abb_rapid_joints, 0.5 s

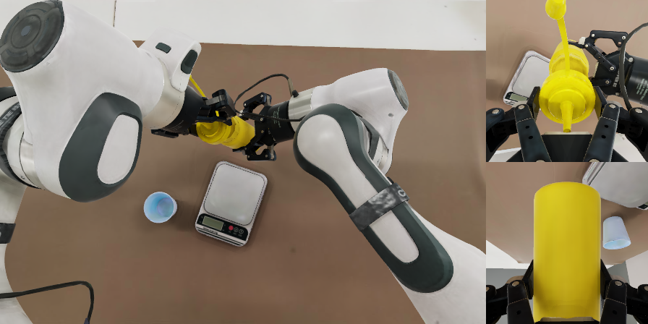R joints 15 24 7 -91 50 121 83, 616 5 193, -5 72 -70, -100 -7 0, 64. L joints -57 19 37 -75 -32 101 -30, 606 49 315, 3 -37 -93, 24 -90 36, 63. Camera 458 2 872, 14 -2 -99, 1 -100 2
T_ROB_R: MoveAbsJ [14.7,23.6,7.4,-91.4,49.6,121.1,83.2], vmax, fine, tool0;
T_ROB_R: g_MoveTo 64.1;
T_ROB_L: MoveAbsJ [-56.9,19.4,36.8,-75.5,-31.8,101.0,-30.2], vmax, fine, tool0;
T_ROB_L: g_MoveTo 62.8;

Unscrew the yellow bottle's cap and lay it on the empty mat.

T_ROB_R: MoveAbsJ [14.6,23.4,7.4,-91.6,49.4,120.8,82.9], vmax, fine, tool0;
T_ROB_R: g_MoveTo 24.4;
T_ROB_L: MoveAbsJ [-55.1,21.3,35.7,-72.2,-32.4,99.5,-30.4], vmax, fine, tool0;
T_ROB_L: g_MoveTo 22.1;
